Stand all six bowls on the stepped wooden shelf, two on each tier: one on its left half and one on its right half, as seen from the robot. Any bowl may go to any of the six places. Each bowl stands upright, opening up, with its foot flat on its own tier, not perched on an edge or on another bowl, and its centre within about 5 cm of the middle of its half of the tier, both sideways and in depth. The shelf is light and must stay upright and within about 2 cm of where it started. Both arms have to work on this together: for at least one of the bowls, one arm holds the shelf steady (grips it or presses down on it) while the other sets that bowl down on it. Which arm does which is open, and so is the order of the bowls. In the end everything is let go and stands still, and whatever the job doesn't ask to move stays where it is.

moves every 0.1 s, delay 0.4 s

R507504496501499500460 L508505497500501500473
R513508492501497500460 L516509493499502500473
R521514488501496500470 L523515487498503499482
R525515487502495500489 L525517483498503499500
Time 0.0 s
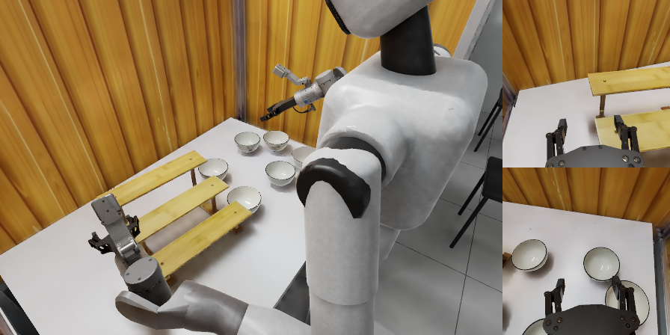C538 R510628495423557530537501593072e609621417 L411633364439527575577498564073e528621285

R527517486503494500500 L525519480498504499500
R527517486503494500500 L524519480498505499500
R527518485503494500500 L523520478498504499500
R527518485503493501500 L523521478498504498500
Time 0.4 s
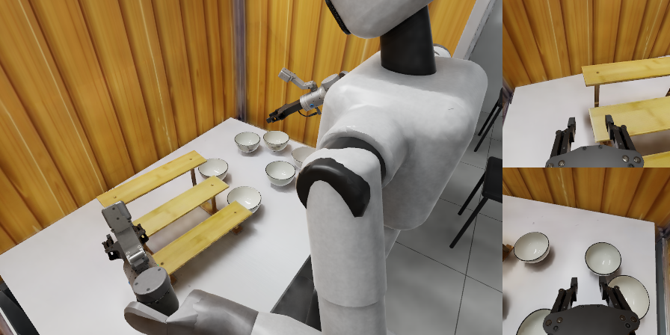C538 R515631491421555528533499595032e613621413 L418637360442528576579499561046e532620282

R528518485503492500500 L524521478497505498500
R528519487503493500500 L523521477497505499500
R527518487503493500500 L522521478497505499500
R528519486503493500500 L522522478497505498500
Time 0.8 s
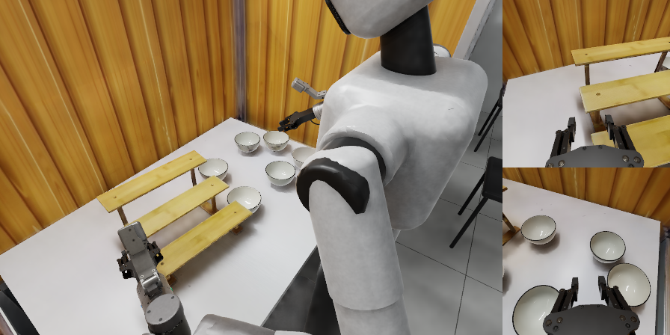C538 R525637485418553523523494597031e623618405 L428643353448530580583499555046e539615277

R528518486503493500500 L522523480498505498500
R527518486502494500500 L521525481498505499500
R527517486502494500500 L517529486498504499500
R526517486502494500500e519484495 L513531491497504499500
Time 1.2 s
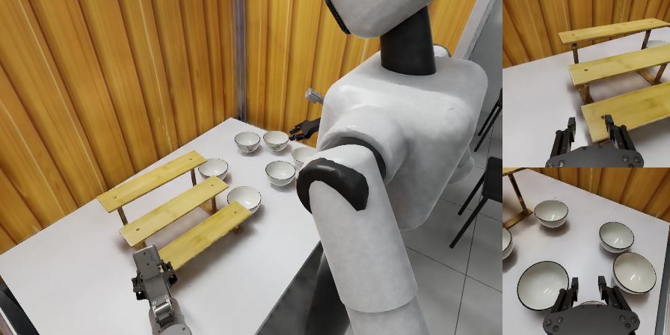C538 R537644479415550515510488599031e631613399 L438652344455533583588500547046e544610272

R517511492501497500500e518486500 L508520497498502499500
R513512493501498499500 L499514505499502499500
R511512492501497500500 L495515510
R512513492500497500500 L495514510500502500500
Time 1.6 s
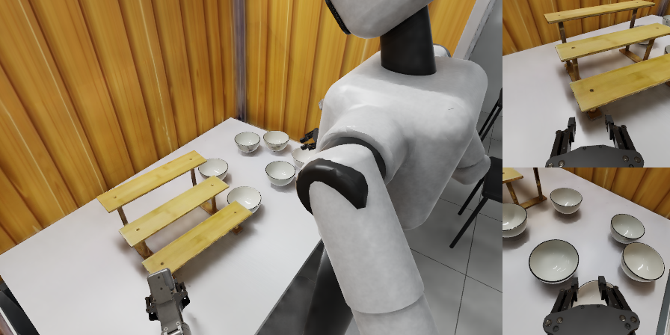C538 R547650473413548509501483599031e636609395 L445663339461536585591501541046e545609270

R509511494 L496511508
R505506497e509492503 L497506504
R502506498e509492504 L498504505
R502508497 L497504506
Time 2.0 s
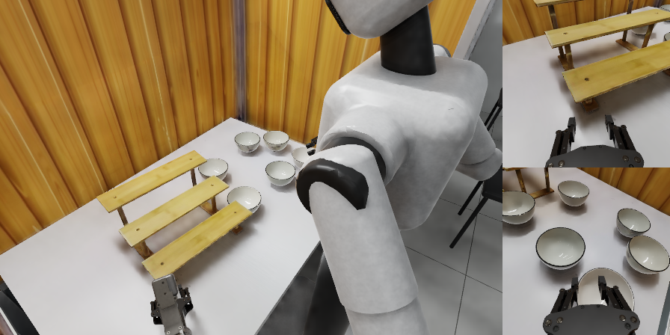C538 R551654470413549506497482598031e640606395 L445668341463537585592500539046e542610271

R501508497 L497504506
R500506498 L497503505
R500506499501499500500 L498503505
R500506499 L498504505
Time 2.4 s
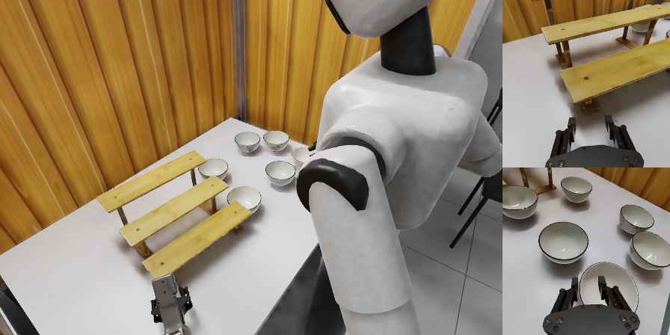C538 R553657470413549506497482598031e642604395 L444671344464537586592500539046e540612272

R500506499 L498504505
R500503499 L498502503
hold
hold
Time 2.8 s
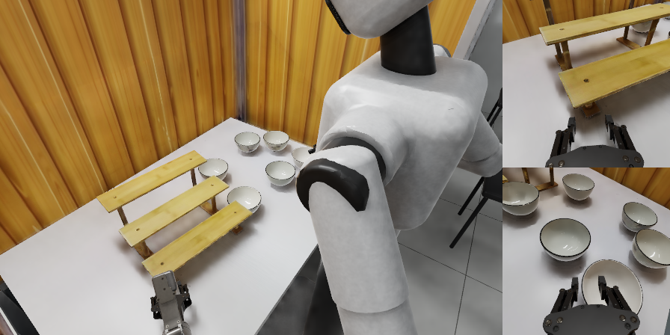C538 R553659469413549506496481598031e641604395 L443672346464537586592500539046e539613273

hold
hold
hold
R498507498 L497502508
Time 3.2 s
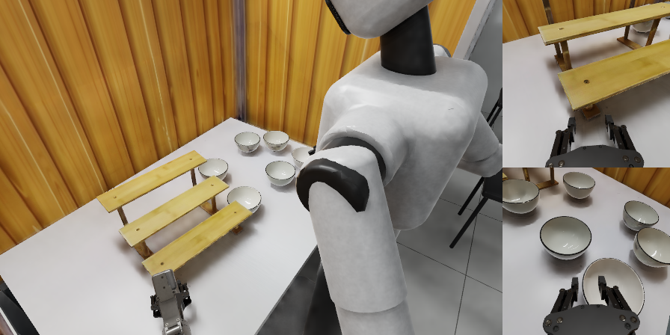C538 R553660469413549506496481598031e641605396 L442672346464537586592500539046e538614275

R496513496 L493504515
R493518498 L490504523
R492521501 L489505526
R493517501 L491503522
R494513501 L493502516
R496506501499500500469 L496502508500501500460
R498502501499500500469 L499500503500501500460
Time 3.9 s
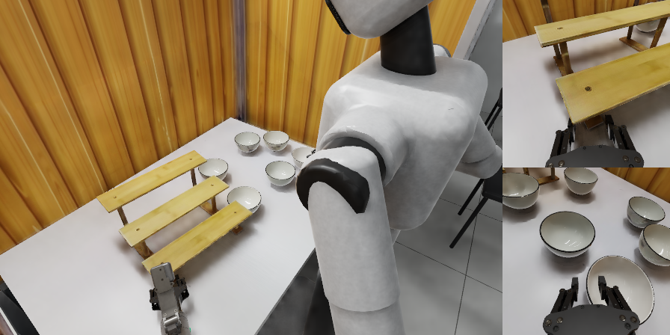C538 R551667468413549506496481598031e639606396 L439674354464537585592500539046e535616277

R500500501500500500482 L500500500500500500467
R500500500500500500494 L500500500500500500487
R500500500500500500494 L500500500500500500486
R500500500500500500494 L500500500500500500486
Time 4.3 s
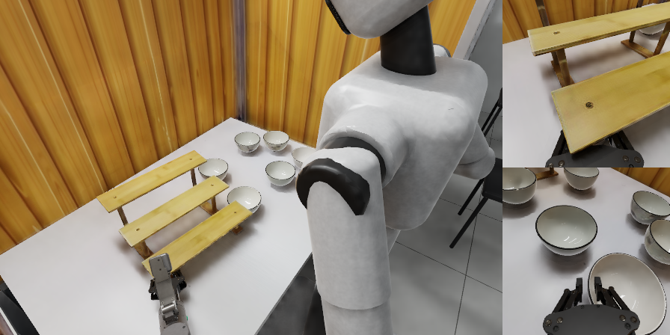C538 R550670469413549505496482598006e637608397 L437675358464537586592500538014e532618280

R500493499
R499485498
R498473498
R498469498
R498471498
R499480499
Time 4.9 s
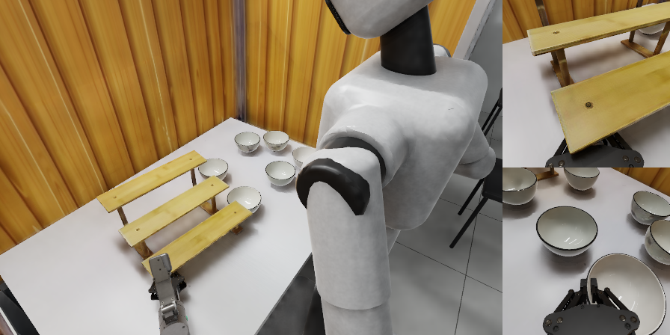C538 R549668468413549505496482598007e638607397 L437675358464537586592500538015e532618280

R499484499
R499485499
R499486499
R499488499
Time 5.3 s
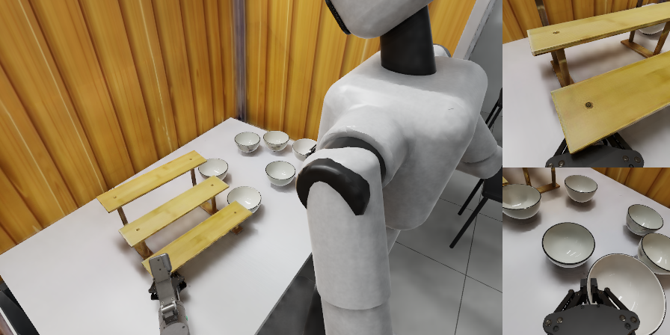C538 R548658467413549505496482598007e640605395 L437675358464537586592500538015e532618280

R499490499
R499491500
R500492500
R500492500
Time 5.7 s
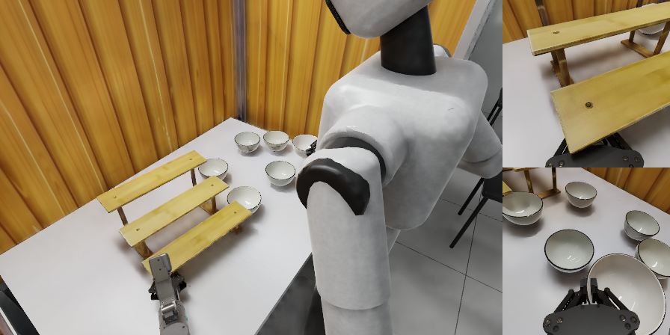C538 R548653466413549505496482598007e641604394 L437675358464537586592500538015e532618280

R500492500
R500493500
R500496500
R500498501
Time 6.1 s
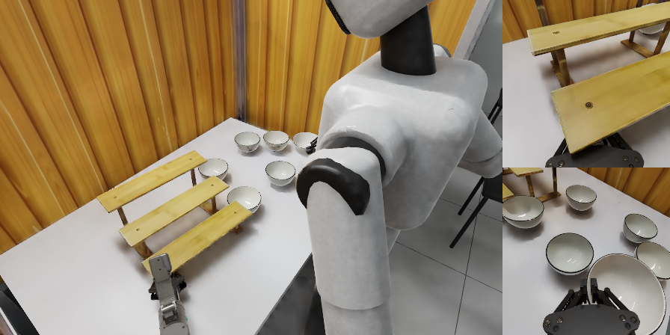C538 R548650466413549505496482598007e642603393 L437675358464537586592500538015e532618280

R500498501e503497502
R500498501e503497502
hold
hold
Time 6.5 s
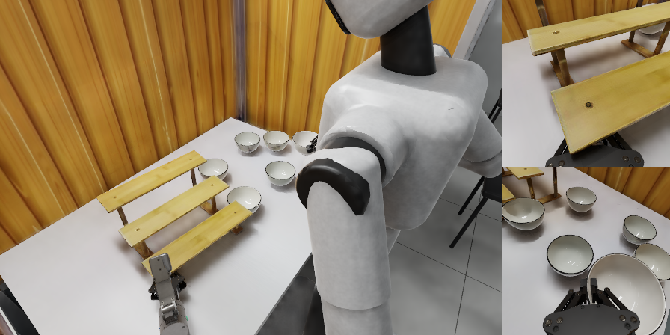C538 R548649466413549505496482598006e642603393 L437675358464537586592500538015e532618280

hold
R493496492500499500494
R487494484500498500494
R482492476500496500494
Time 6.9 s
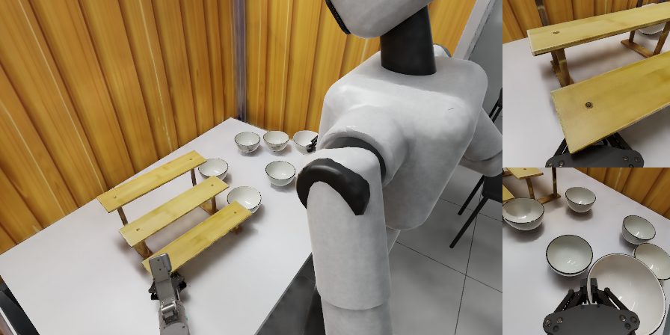C538 R548649466413549505496482598006e643602393 L437675358464537586592500538015e532618280

R480492473500495500494
R478492471500494500494
R478493471500494500494
R477494471500494500494
R477495471500494500494
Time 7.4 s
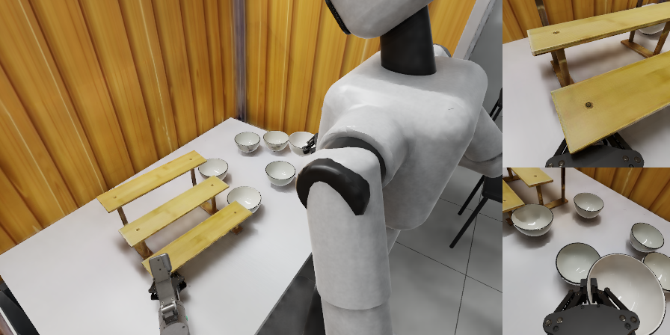C538 R541646458413549501491482598006e643602392 L437675358464537586592500538015e532618280

R477495471500493501494
R477495471500493501494
R477496471500493501494
R476496471500492501494
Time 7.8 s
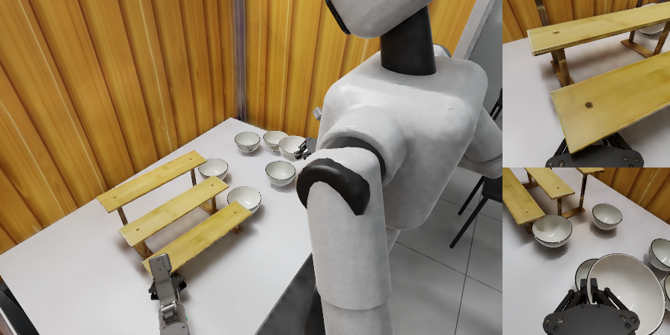C538 R532644446414550493482482597006e643602391 L437675358464537586592500538015e532618280

R476497471500492500494
R476497471501492500494
R477497471500492501494
R477497471500492501494
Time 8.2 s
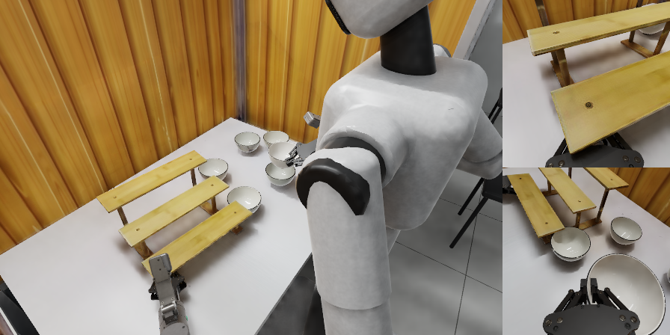C538 R523643434414549484473482595006e641604393 L437675358464537586592500538015e532618280

R477498471500492501494
R476498471500492501494
R477499471500492500494
R477498471500492500494
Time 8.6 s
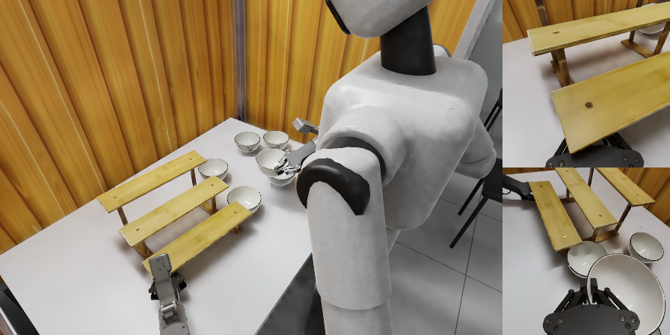C538 R514642423417550475462482591006e637608397 L437675358464537586592500538015e532618280

R477498471500492501494
R476498471500493501494
R476499471500493500494
R476498470500493501494
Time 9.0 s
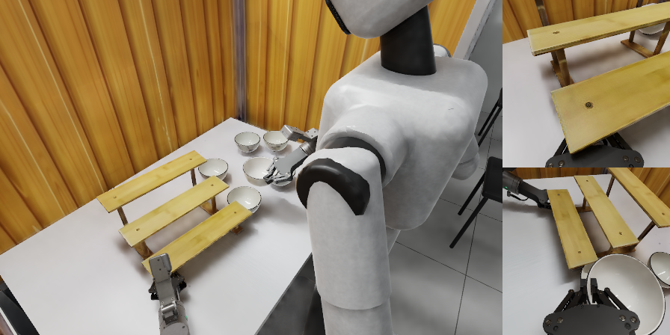C538 R505642411420549466453482586006e631613401 L437675358464537586592500538015e532618280

R477497471500493501494
R477497471500493500494
R476498471500494500494
R477498472500495501494
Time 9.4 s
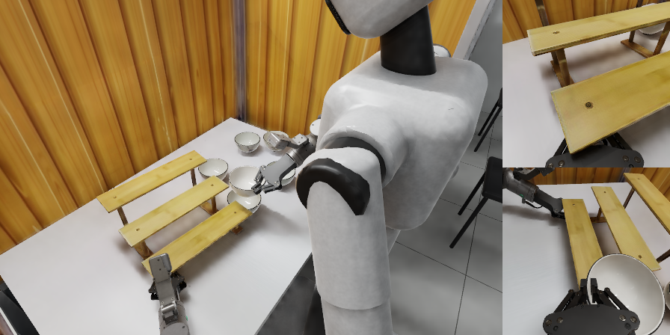C538 R496642399424549458444482581006e623618404 L437675358464537586592500538015e532618280

R486498482500496501494
R490505488
R490512489500498500494
R491512487500497500494
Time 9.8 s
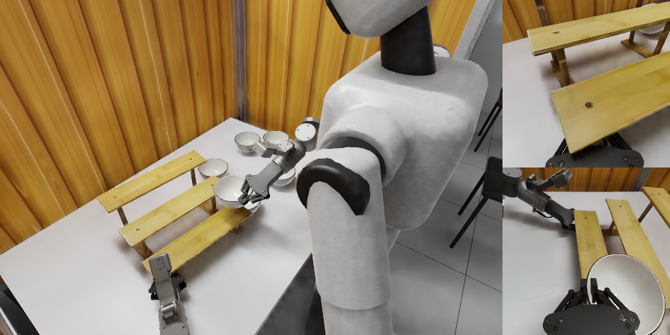C538 R487641387427549452437482576006e614621406 L437675358464537586592500538015e532618280

R492508491
R495508495
R497508498e499500507
R499508499500499500494e500500508
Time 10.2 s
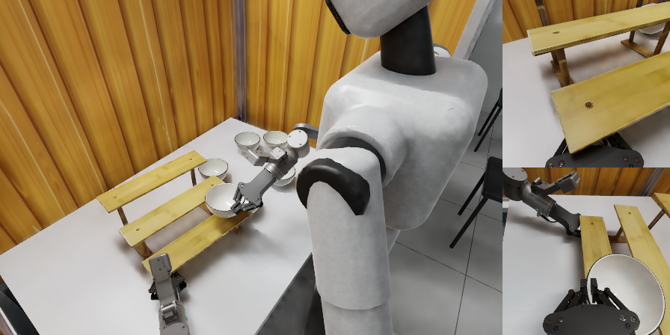C538 R483645383429549449435482574006e609623405 L437675358464537586592500538015e532618280

R500508499
R499506499
R499506499
R499506498
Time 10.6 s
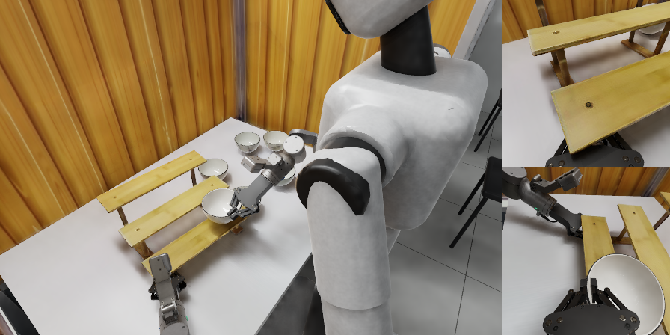C538 R482648381429549449434482573006e608623406 L437675358464537586592500538015e532618280

R499504498
R500502499
R500502499
R500502499
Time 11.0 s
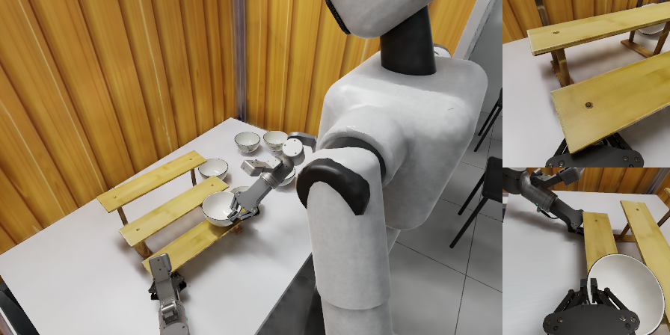C538 R482650381430549449434482573006e608623407 L437675358464537586592500538015e532618280

R500502499
R501502499
R501502499
R501502499
R501502500
R501502500
R501502500
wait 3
R501501500500500500525
R501501500500500500525
R499499501500500500519
R498498501
R498498501
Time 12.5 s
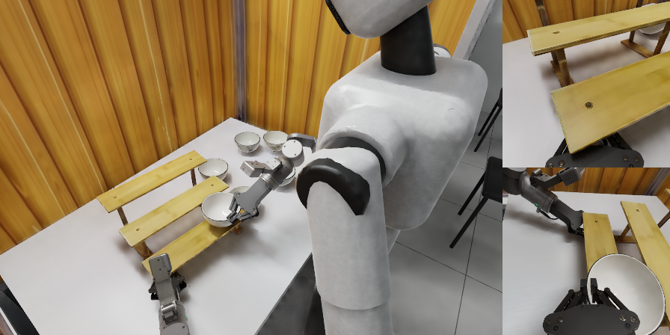C538 R482651381430549448434482573011e608623406 L437675358464537586592500538015e532618280

R499498500
R499498500
R502489503
R505479505
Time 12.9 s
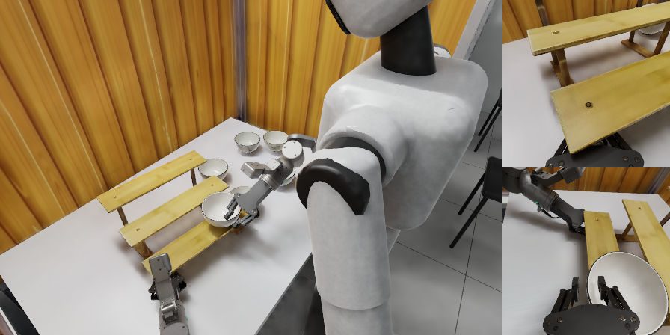C538 R482651381430549448434482573030e608623407 L437675358464537586592500538015e532618280

R504474515
R501473522500502500500
R499481520
R494490521501504501500
R489497529501506500500
R484500534501508499500 L500500500500500500517
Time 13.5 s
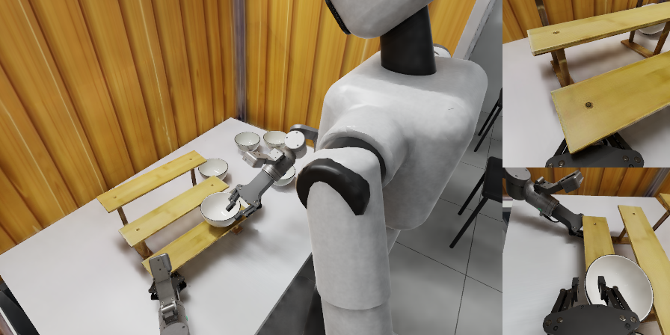C538 R483642386430549449434483574030e608623409 L437675358464537586592500538015e532618280

R483503533500509499500 L500500500500500500517
R484501533500510499500 L502499496500500500514
R486499534501510499500 L503498492
R487494535501510500500 L505497487
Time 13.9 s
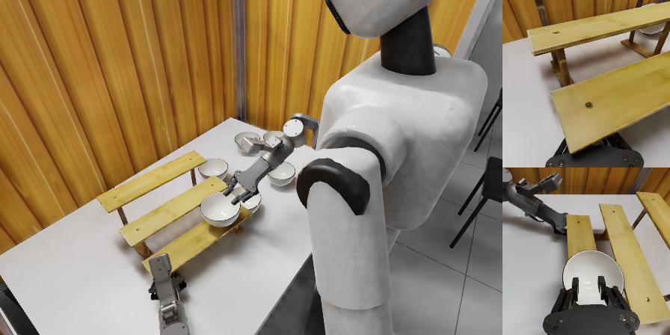C538 R480640396426550455440482578030e605623411 L437675358464537586592500538016e532618280

R489492535501511499500 L506496485
R491488534501511499500 L507496483
R492483533501511500500e493499510 L507496482
R493487534501511500500e494499510 L507496481
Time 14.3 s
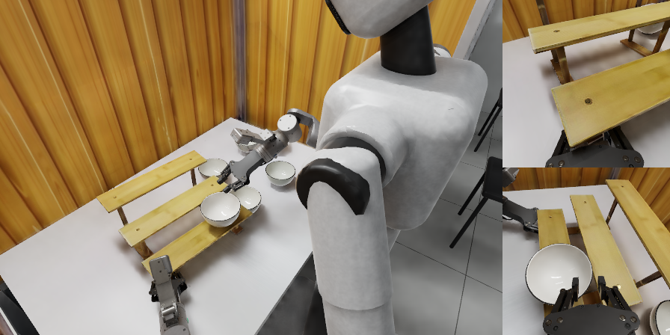C538 R474640408422551464450483585030e602624412 L438675356465537586592500538030e533618279

R494494535501511499500 L508496481
R493505533500511499500 L507496481499499500500
R491513532500510499500 L507496481499498500500
R492521528500510499500 L507496482500498500500
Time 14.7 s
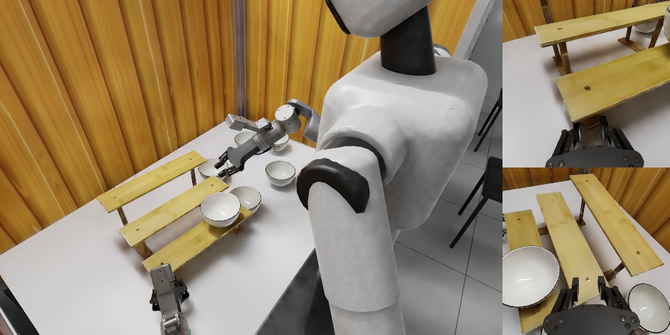C538 R471635423418553480466482592030e598624413 L441673349464537586592500538030e537615275

R492524525501510499500 L508496482500498500500
R493528520500509498500e497500498 L507496481500497500500
R494528518500508499500e498500501 L507496482
R497518510501504499500 L505497489
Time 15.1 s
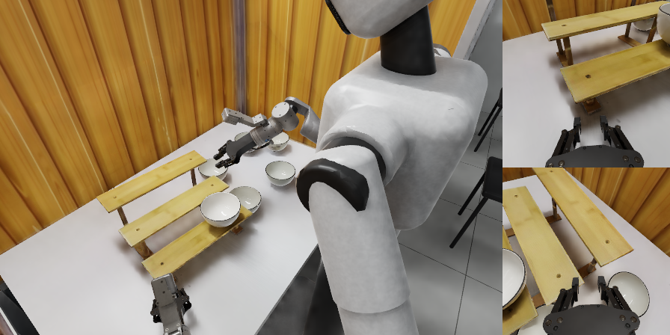C538 R468639435417554491478482596030e595624413 L443672343463538585592500540030e540612273

R497515507500503499500 L502496491
R495515508500503500500 L501496491500499501500
R495516509500503500500 L501497491
R496512508500503500500e499499507 L501497493
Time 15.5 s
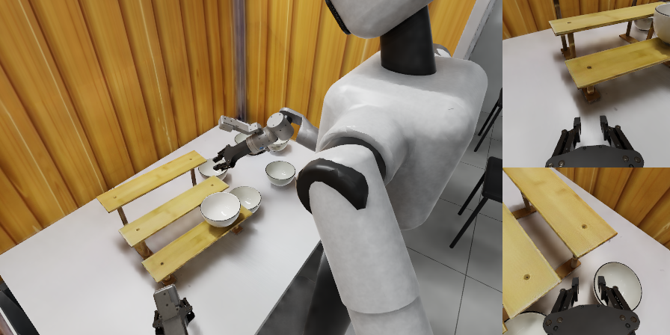C538 R465650444417556502490482598030e593624412 L446671335461538584590500543030e544609271

R497509506e500499510 L501497494
R498509503 L501497495
R497507502 L501498496
R497506501 L501498497
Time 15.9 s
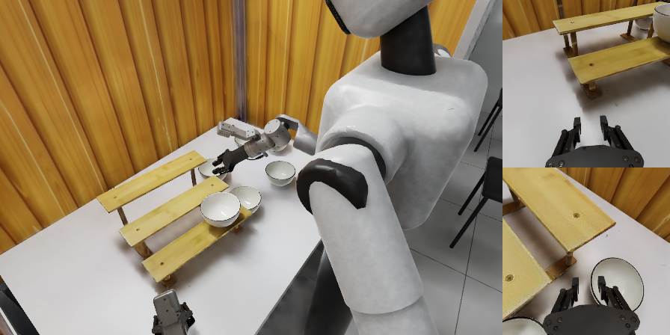C538 R463655447417556506495482598030e592624412 L446670333460537583590500544030e545608270

R497505501 L500498497
R498505501e501499509 L500498497
R498505502500501500500e501498510 L500498497
R499504502 L501499498
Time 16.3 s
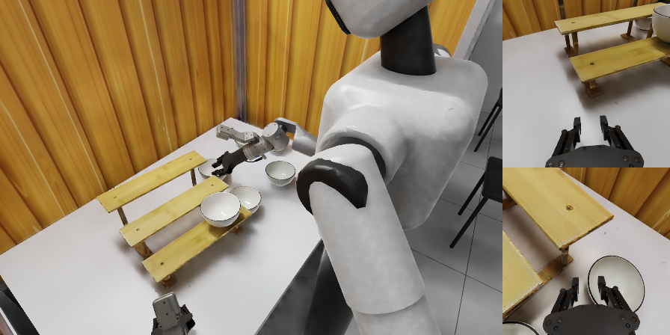C538 R463658448418556507495481598030e592624414 L447669331459537583590500544030e546608269

hold
hold
hold
hold
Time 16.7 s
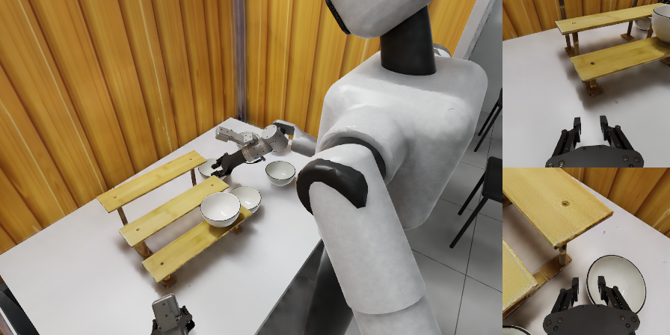C538 R462660449418556507496481598030e592624416 L447669330459537583590500544030e546607269

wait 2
R498507502
R496514503
R493519503
R491521502
R493518502
R495513501e495498508
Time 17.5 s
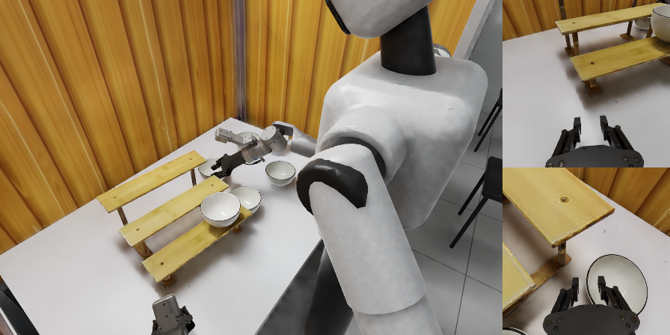C538 R461663450418556507496481598030e591624416 L447669330460537583590501543030e546607269

R496506500499500500470e498498508
R499502500500499500470
R499499500500499500482
R500500500500500500494
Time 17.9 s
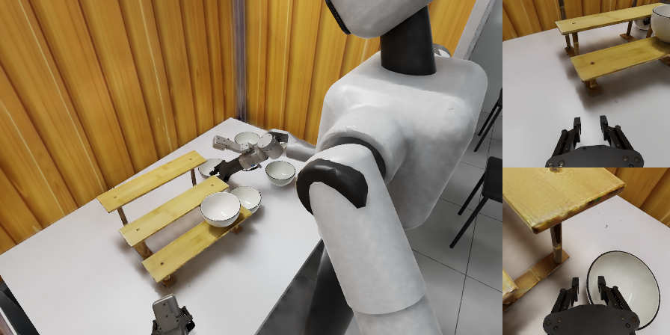C538 R458670450418556507496482598030e588623417 L447669330460537583590501543030e546607269

R500500500500500500494
R500499499500500500494
R501492499
R501485498
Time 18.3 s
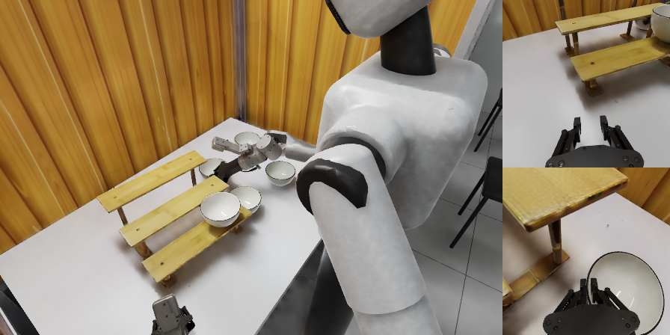C538 R458671451418556507496482598007e588623419 L447669330460537583590501543030e546607269

R503468499
R506456500
R505452501
R505456501
R503474501
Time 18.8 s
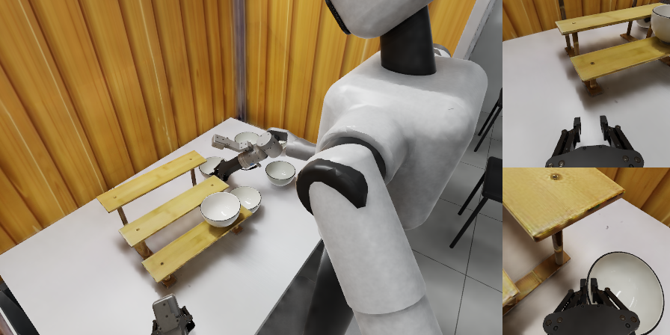C538 R459666450419558506495483598007e589623419 L447669330460537583590501543030e546607269

R501490502
R501498502
R500498502
R500498502
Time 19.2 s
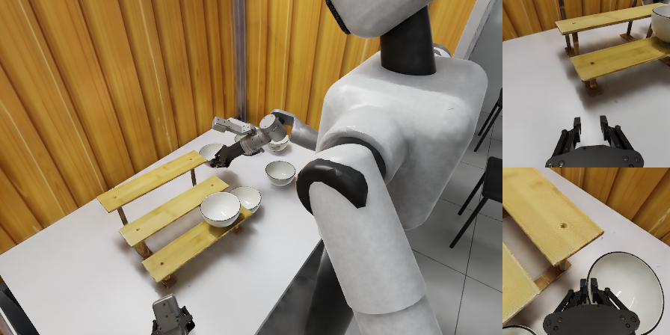C538 R461651449418557506495483598007e591623421 L447669330460537583590501543030e546607269

R500498502
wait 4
R500489500500499500494
R500479499500498500494
R498462498501496501494
R498452495501495501494
R497445487501494502494
R496446479501492501494
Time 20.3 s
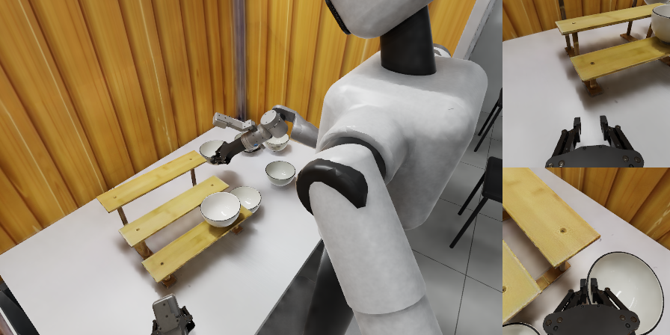C538 R462646449418557505494482598007e591622423 L447669330460537583590501543030e546607269

R496465471501493501494
R495482468501494501494
R496497462499494500494
R496498462500494500494
